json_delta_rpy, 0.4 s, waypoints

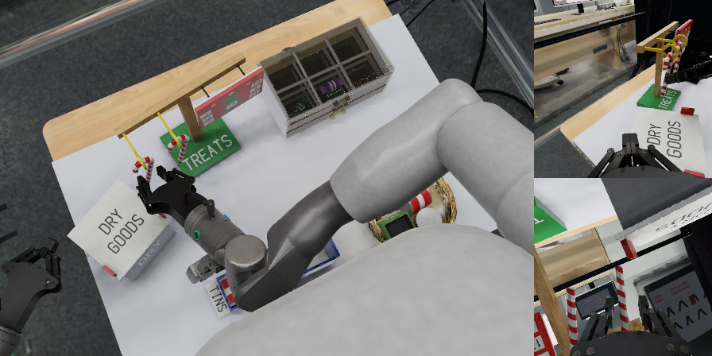R 418 99 168, 84 31 -44, -16 92 35, 30. L 383 281 186, 69 -70 -20, -71 -70 -1, 0. Camera 123 31 1012, 24 -12 -96, -44 -90 0

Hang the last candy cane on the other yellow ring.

{"right": {"position": {"x": -7.7, "y": -3.7, "z": 5.2}, "rotation": {"roll": 0.0, "pitch": 0.0, "yaw": -0.1}}, "left": {"position": {"x": 0.2, "y": 0.1, "z": 0.0}, "rotation": {"roll": 0.0, "pitch": -0.1, "yaw": 0.1}}}
